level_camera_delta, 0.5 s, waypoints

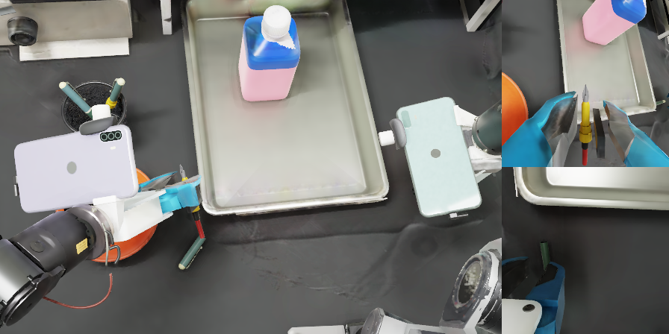R 377 809 302, 0 99 10, -14 -10 98, 24. L -22 727 248, 46 68 57, 83 -55 -1, 6. Camera 866, 9 93 36, 100 -9 0

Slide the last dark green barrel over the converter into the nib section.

R525505504498492496500 L500500500500500500494
